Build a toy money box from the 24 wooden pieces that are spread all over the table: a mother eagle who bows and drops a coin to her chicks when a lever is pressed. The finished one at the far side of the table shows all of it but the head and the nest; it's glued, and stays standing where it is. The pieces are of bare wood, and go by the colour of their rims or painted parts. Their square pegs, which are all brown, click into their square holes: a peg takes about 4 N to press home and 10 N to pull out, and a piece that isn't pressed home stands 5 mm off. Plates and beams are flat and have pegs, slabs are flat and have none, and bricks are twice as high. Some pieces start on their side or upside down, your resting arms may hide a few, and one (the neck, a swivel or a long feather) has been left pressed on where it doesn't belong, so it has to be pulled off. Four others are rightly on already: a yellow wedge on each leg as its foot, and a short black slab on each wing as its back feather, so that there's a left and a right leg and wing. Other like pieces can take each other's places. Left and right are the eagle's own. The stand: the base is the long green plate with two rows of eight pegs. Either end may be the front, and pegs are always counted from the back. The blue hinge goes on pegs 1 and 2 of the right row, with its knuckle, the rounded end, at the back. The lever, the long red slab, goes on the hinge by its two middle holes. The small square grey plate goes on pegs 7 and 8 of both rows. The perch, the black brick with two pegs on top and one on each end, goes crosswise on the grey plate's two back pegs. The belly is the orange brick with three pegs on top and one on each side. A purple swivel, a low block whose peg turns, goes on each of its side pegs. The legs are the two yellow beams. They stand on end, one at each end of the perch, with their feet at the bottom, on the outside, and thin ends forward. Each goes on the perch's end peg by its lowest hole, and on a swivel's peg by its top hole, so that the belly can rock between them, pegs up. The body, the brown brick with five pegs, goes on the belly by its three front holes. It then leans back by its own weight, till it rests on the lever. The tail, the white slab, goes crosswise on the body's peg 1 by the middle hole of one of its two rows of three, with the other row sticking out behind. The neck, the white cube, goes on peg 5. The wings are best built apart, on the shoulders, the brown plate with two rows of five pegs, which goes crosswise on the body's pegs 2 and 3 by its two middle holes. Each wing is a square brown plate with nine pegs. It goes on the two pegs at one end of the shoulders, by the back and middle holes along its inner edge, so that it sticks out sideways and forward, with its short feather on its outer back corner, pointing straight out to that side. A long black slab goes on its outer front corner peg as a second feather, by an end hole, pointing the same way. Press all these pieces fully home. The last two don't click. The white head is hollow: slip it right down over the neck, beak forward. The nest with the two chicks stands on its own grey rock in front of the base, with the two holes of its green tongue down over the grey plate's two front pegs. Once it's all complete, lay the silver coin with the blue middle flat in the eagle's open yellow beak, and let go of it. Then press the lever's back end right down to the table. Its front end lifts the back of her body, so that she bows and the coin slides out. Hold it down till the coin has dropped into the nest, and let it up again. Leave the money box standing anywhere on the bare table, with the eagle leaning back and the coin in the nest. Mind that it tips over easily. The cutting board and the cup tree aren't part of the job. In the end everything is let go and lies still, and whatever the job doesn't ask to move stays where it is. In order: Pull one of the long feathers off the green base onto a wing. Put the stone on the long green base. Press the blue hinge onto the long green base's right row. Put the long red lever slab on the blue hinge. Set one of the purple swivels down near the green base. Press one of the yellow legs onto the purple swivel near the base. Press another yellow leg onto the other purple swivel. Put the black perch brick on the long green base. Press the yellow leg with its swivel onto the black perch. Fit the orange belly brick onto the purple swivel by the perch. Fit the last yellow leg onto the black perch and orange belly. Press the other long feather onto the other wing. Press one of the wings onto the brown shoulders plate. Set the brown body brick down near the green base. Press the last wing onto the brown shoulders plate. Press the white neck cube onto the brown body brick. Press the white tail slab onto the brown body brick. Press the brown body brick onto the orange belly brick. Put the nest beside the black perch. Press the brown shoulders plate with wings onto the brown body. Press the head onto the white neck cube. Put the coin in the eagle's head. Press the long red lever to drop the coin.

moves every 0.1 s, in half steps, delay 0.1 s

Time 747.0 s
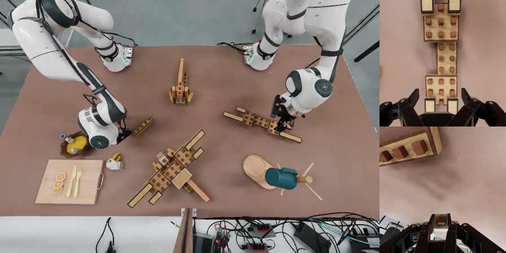C570 R389718345480574564421526445031e366596390 L625713331501600499537500593089e614571421

R525486475507476450490
R528486469505476450490
R530488465503476450490
R530490462501478450490
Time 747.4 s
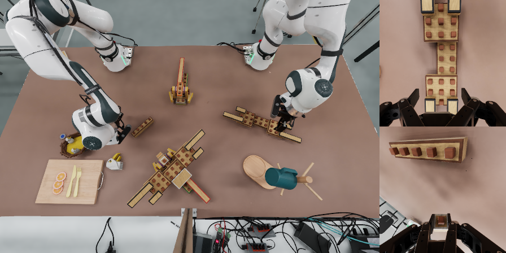C570 R392715344488575565438545436031e363595390 L625713331501600499537500593089e614571421

R530494460501478448490
R530496460499478448490
R530498460499478448490
R532500458497476448490
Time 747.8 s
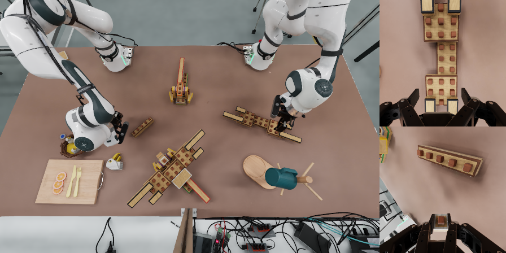C570 R395712341497577564459557429031e359595391 L625713331501600499537500593089e614571421

R534502458497476448490
R536504456497478448490
R536504454497478446490
R536506454495478446490
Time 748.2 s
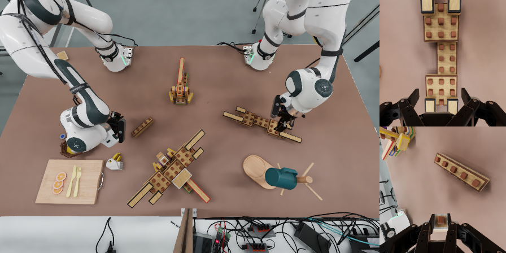C570 R398710338505578562484562423031e356595391 L625713331501600499537500593089e614571421

R535504452493478446490
R535504452491478445490
R535500452491478447490
R535500452489478447490
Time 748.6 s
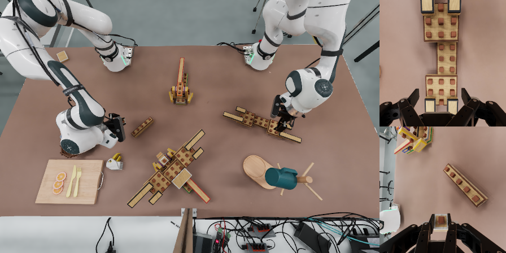C570 R402709335515578561510560420031e352597390 L625713331501600499537500593089e614571421

R537498452489478447490
R537498452487480447490
R535498452487480447490
R533498452485480447490
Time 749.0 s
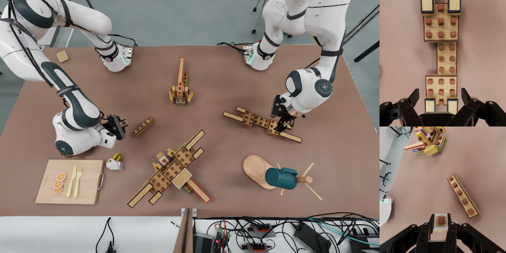C570 R406708331524578558534550420031e349599389 L625713331501600499537500593089e614571421

R533498452485480447490
R535502452483480447490
R535504450483480447490
R530514454481480447490
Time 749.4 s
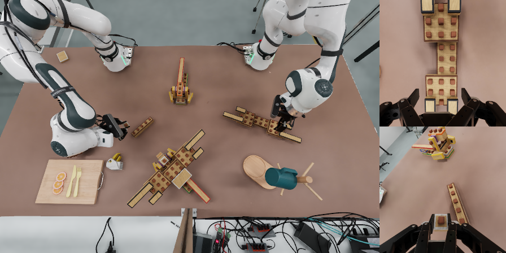C570 R409707328532577556554533423031e345601389 L625713331501600499537500593089e614571421

R526520457483484451490
R520522461486490459490
R516522467490494467490
R514520471491496472490
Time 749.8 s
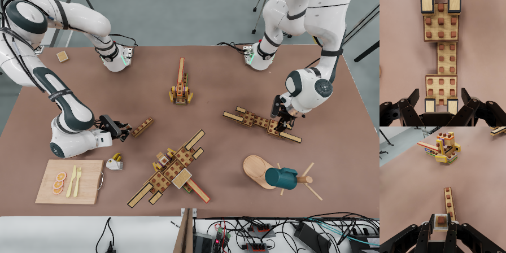C570 R412709325540575553567515428031e341605388 L625713331501600499537500593089e614571421

R511520475493496474490
R509522474493496476490
R507520476493498478490
R507516476495502482490
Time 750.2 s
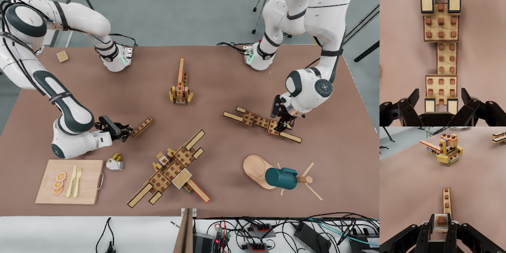C570 R413711325544573553572507431031e339607387 L625713331501600499537500593089e614571421

R505510476497504486490
R503508478499504490490
R503506480498504492490
R503506480498504492490
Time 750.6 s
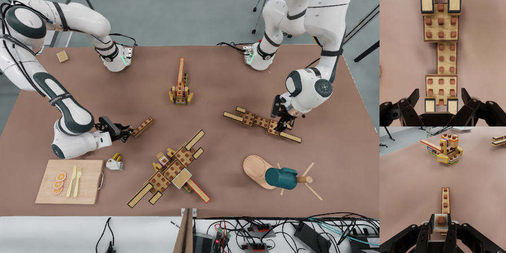C570 R413712324546572552573503431031e338609387 L625713331501600499537500593089e614571421

R503506482500504492490
R501506484500504494490
R499504488
R500502494
